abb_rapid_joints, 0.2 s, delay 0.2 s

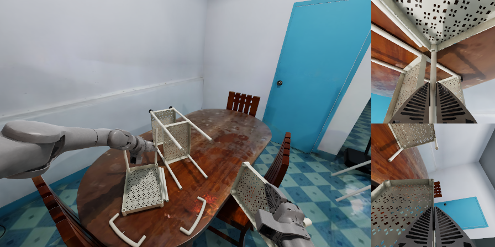R joints -92 -61 -21 -145 -23 -58 -38, 455 -309 248, 98 -16 -12, 8 -22 97, 2. L joints -31 36 116 -55 77 -13 3, 819 209 146, 69 -27 -67, 33 94 -4, 13. Base. Camera 45 24 729, 89 -1 -45, 0 -100 1
T_ROB_R: MoveAbsJ [-91.8,-61.2,-21.2,-144.8,-22.8,-57.6,-38.3], vmax, fine, tool0;
T_ROB_R: g_MoveTo 2.3;
T_ROB_L: MoveAbsJ [-31.4,35.7,115.8,-54.6,77.0,-12.9,3.1], vmax, fine, tool0;
T_ROB_L: g_MoveTo 13.3;
Set_base [0.0,0.0,0.0];

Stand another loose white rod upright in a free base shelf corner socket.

T_ROB_R: g_MoveTo 0.0;
T_ROB_L: MoveAbsJ [-30.2,34.7,115.8,-53.0,77.0,-12.1,3.5], vmax, fine, tool0;
T_ROB_L: g_MoveTo 0.0;
